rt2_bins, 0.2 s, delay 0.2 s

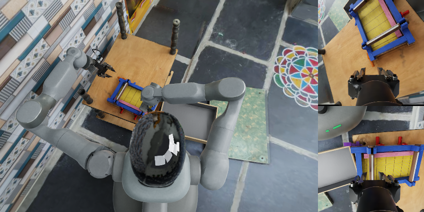R 398 94 441, 26 13 -96, 33 92 21, 39. L 567 337 461, 26 -40 -88, -65 60 -46, 40. Camera -41 0 1533, 36 2 -93, 9 -100 2

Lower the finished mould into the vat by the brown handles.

0 129 129 126 128 128 128 255 120 121 129 141 117 106 149
